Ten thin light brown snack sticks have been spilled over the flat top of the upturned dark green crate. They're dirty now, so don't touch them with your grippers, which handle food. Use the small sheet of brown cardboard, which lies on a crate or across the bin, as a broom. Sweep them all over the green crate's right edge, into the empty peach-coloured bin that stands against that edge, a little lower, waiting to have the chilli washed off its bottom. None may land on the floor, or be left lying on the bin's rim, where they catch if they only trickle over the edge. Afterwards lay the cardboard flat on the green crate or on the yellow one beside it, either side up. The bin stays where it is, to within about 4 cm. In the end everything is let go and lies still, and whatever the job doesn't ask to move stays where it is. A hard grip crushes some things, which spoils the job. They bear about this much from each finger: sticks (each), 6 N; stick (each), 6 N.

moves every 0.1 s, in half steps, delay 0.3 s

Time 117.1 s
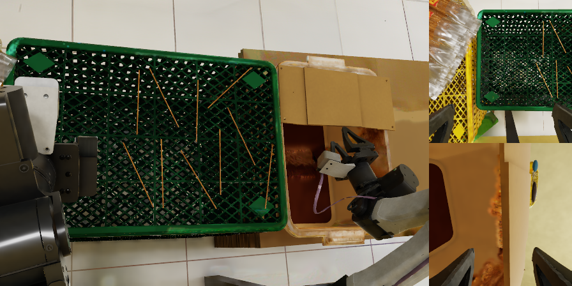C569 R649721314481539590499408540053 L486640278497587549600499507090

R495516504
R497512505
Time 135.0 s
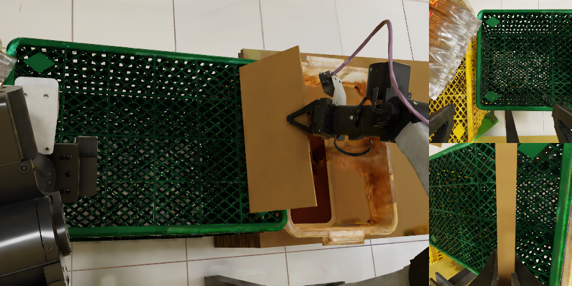C569 R596687310439576520578562503006 L486640278497587549600499507090

R448548509500496561500
R461548506501496550500
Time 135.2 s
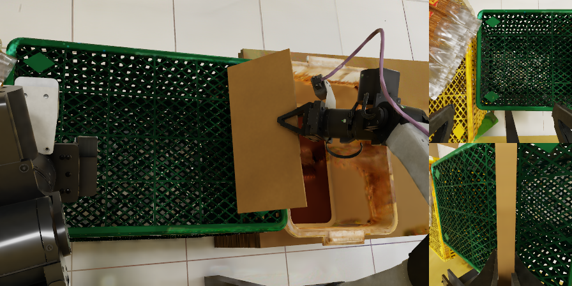C569 R592691310429568519570572503006 L486640278497587549600499507090

R472544506503496542500
R483544502502498535500
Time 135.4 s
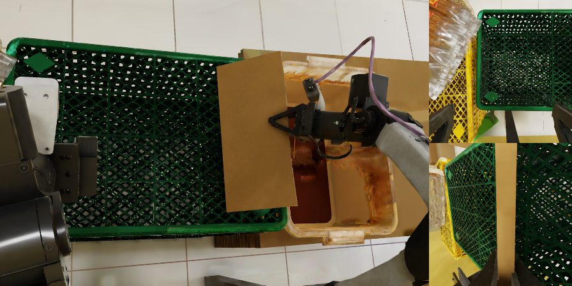C569 R589696311422559519561580502006 L486640278497587549600499507090

R488546501502498530500
R488534496500498525514
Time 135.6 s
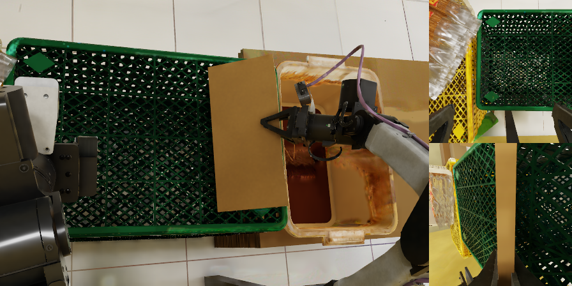C569 R588700311417553519554584501006 L486640278497587549600499507090

R489524492497496519514
R488516489495496513510
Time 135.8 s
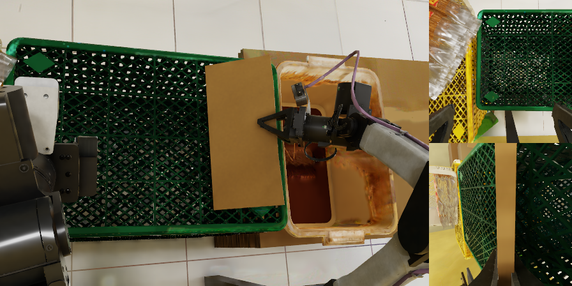C569 R588702312414548520549587503006 L486640278497587549600499507090

R488510489497496514500
R488508489497496514500
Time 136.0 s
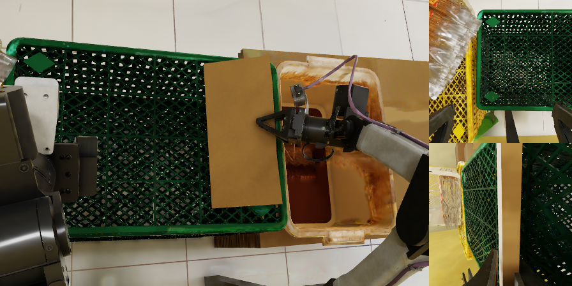C569 R588704313414546520548588503019 L486640278497587549600499507090

R488508489497496514500
R490512488496496512520
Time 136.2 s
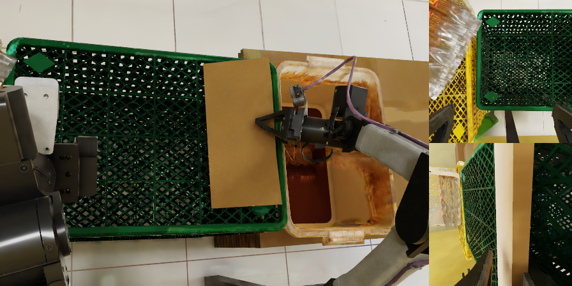C569 R588704313414546520548588503019 L486640278497587549600499507090

R492512489498498508520
R495512493500498504531
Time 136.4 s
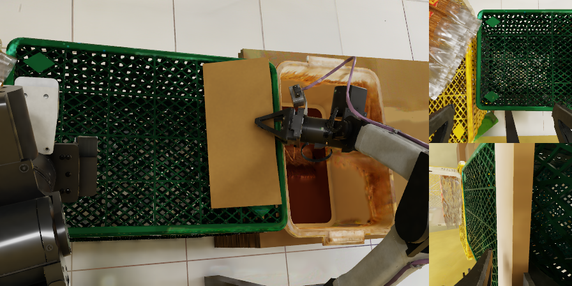C569 R587705313412544520545589503019 L486640278497587549600499507090

R496512495501498503521
R517508498499500502511
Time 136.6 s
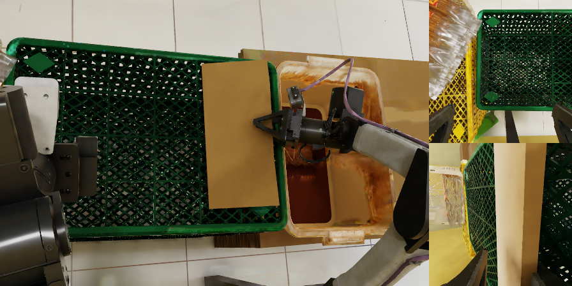C569 R587706312411542519543590502039 L486640278497587549600499507090

R537504499
R555496502
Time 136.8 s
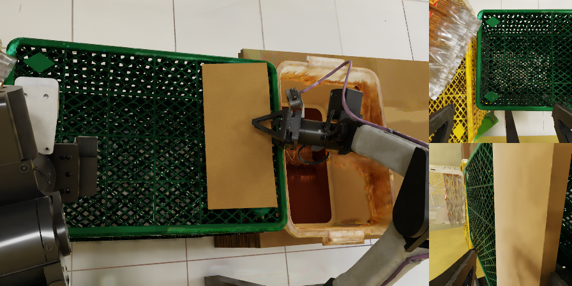C569 R587707312411542518543590502059 L486640278497587549600499507090

R562490503
R553472494500496500508
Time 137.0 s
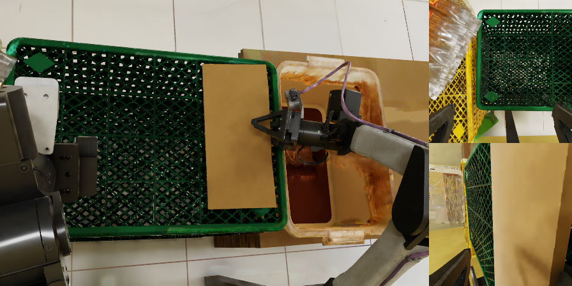C569 R588708312411541519543590502059 L486640278497587549600499507090

R543456487497494501508
R530436482495494502516
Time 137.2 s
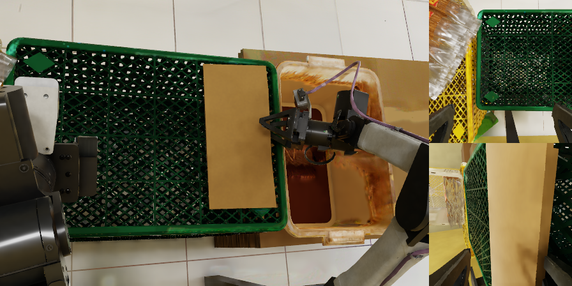C569 R596707314412542521543590503061 L486640278497587549600499507090

R523420483495494502512
R518408482495496502517
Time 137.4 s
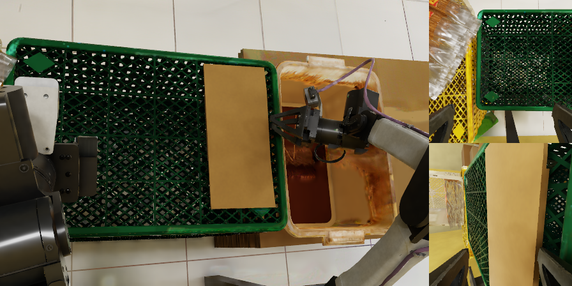C569 R599705314412542522543590504067 L486640278497587549600499507090

R517394484497496501511
R512412486500496500506
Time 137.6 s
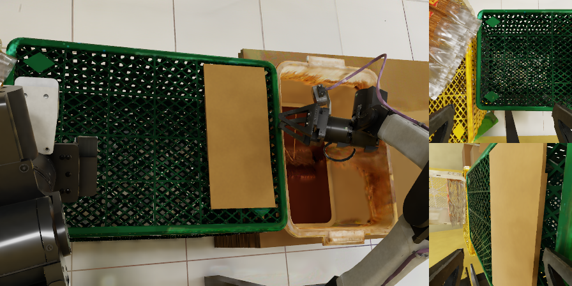C569 R602700314411541520543590503081 L486640278497587549600499507090

R504442484
R496470482
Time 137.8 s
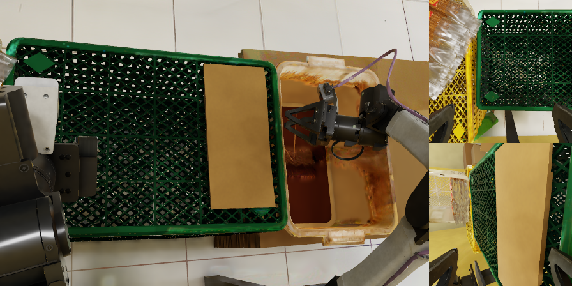C569 R603695314411541520543590503089 L486640278497587549600499507090

R495480484
R497480489
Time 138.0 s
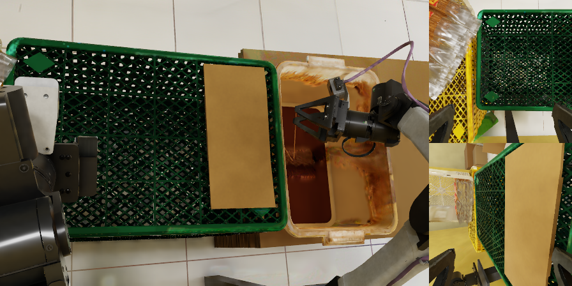C569 R604690314411541520543590505089 L486640278497587549600499507090

R497482492
R498482495
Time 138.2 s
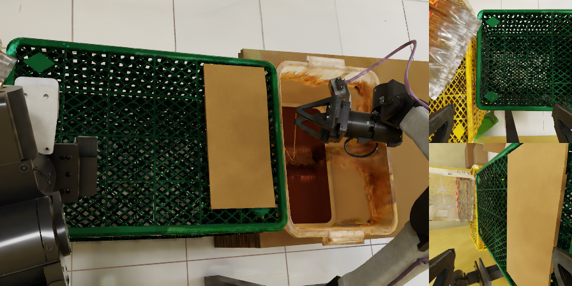C569 R604690313411541519542591503089 L486640278497587549600499507090

R499484497
R500490500
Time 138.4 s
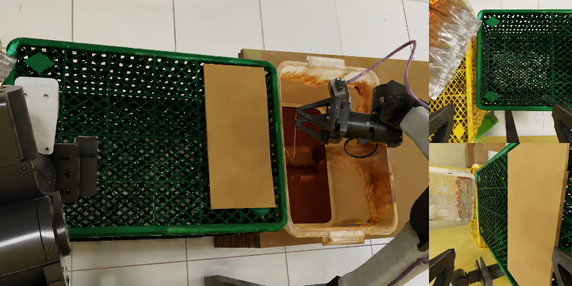C569 R604690313411541518542591502089 L486640278497587549600499507090

hold
hold
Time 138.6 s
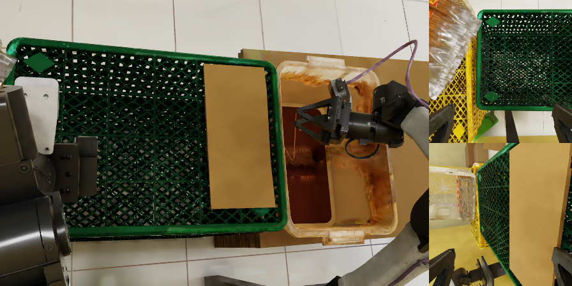C569 R604688312410541518542591503089 L486640278497587549600499507090

hold
R502504501
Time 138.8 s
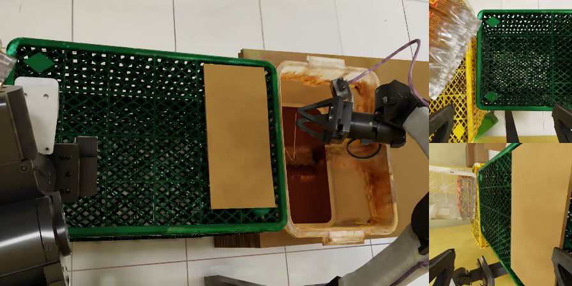C569 R604687312411541519542591503089 L486640278497587549600499507090

R502504501
R500504500
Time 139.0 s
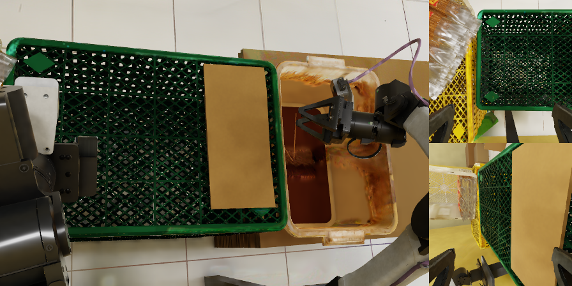C569 R604687312411541519542591503089 L486640278497587549600499507090

R500504500
hold
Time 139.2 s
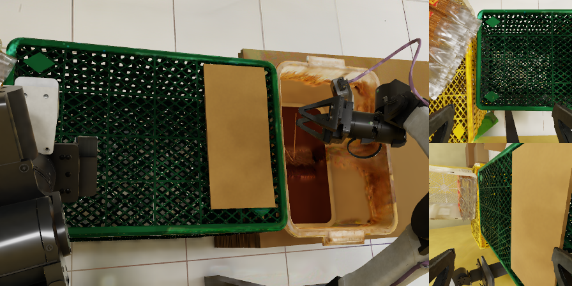C569 R604687312411541519542591504089 L486640278497587549600499507090

hold
hold
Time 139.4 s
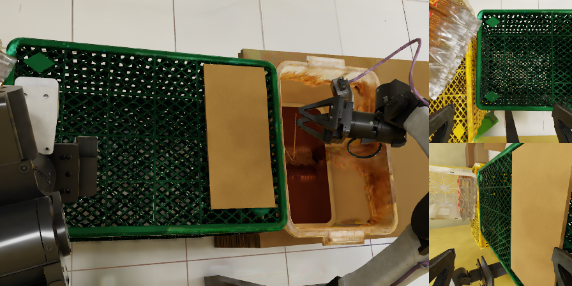C569 R604687312411541519542591504089 L486640278497587549600499507090

hold
hold
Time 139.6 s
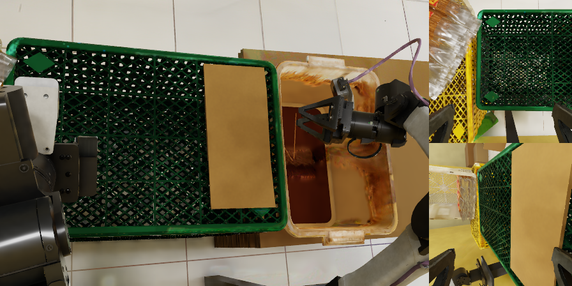C569 R604687312411541518542591503089 L486640278497587549600499507090

hold
hold
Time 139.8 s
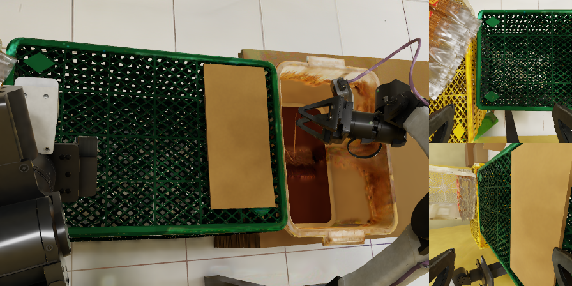C569 R604687312411541518542590503089 L486640278497587549600499507090

hold
hold
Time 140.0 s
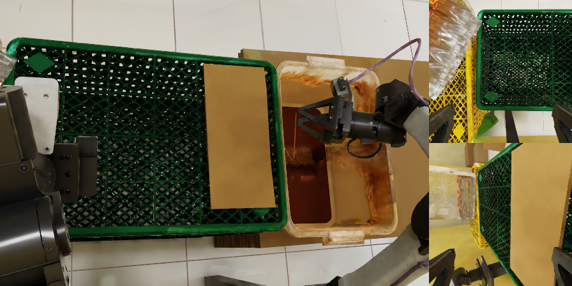C569 R604687312411541518542590503089 L486640278497587549600499507090

done
